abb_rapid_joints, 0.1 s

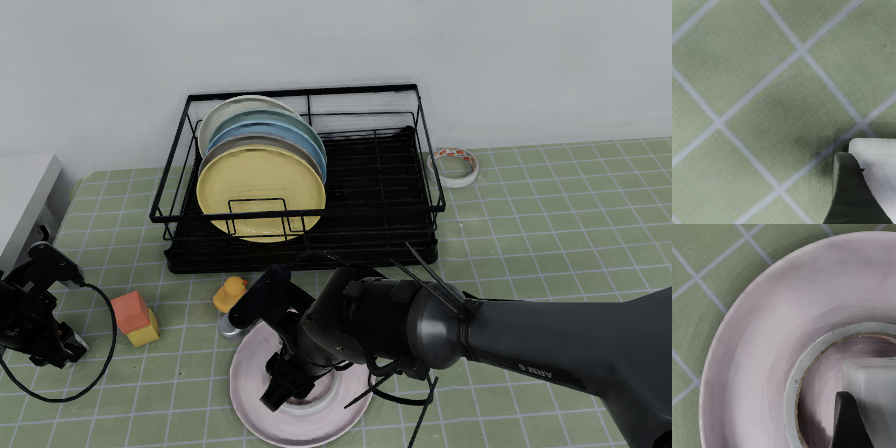R joints 56 119 -81 -8 32 7, 283 90 57, 24 31 -92, 81 -59 1, 43. L joints 25 110 -58 -20 37 75, 329 409 19, 15 -13 -98, -61 -79 1, 32. Camera 25 23 599, 66 3 -75, 0 -100 -4
T_ROB_R: MoveAbsJ [56.2,119.3,-80.8,-7.8,32.3,7.0], vmax, fine, tool0;
T_ROB_R: g_MoveTo 43.5;
T_ROB_L: MoveAbsJ [24.8,110.2,-57.6,-20.3,37.0,75.4], vmax, fine, tool0;
T_ROB_L: g_MoveTo 31.7;

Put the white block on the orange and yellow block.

T_ROB_R: MoveAbsJ [56.3,120.5,-80.0,-7.4,31.0,7.0], vmax, fine, tool0;
T_ROB_R: g_MoveTo 0.0;
T_ROB_L: MoveAbsJ [24.3,106.0,-59.5,-17.8,42.3,70.4], vmax, fine, tool0;
T_ROB_L: g_MoveTo 0.0;
